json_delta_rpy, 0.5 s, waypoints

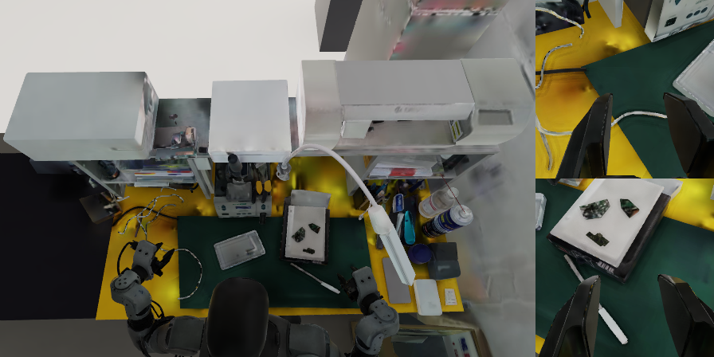R 173 -269 171, 69 37 -63, 44 -90 -6, 40. L 216 268 154, 73 -35 -59, -39 -92 6, 37. Camera 65 -36 1097, 39 1 -92, 6 -100 1

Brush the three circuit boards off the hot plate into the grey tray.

{"right": {"position": {"x": -11.4, "y": 16.8, "z": -68.0}, "rotation": {"roll": -16.2, "pitch": 20.3, "yaw": 19.7}, "grip": 0.43}, "left": {"position": {"x": -7.6, "y": -127.4, "z": -58.1}, "rotation": {"roll": 2.4, "pitch": -0.7, "yaw": -26.4}, "grip": 0.36}}
